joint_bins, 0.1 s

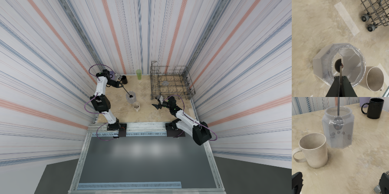R joints 26 53 18 15 -37 -12, 220 -87 178, 42 86 -28, 90 -44 -1, 80. L joints 8 104 102 -80 42 36, 371 244 240, 20 -64 -74, -55 -70 46, 3. Camera -167 -2 954, 49 0 -87, -1 -100 -1

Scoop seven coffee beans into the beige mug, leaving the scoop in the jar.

128 128 128 128 128 128 225 131 122 125 131 129 116 0
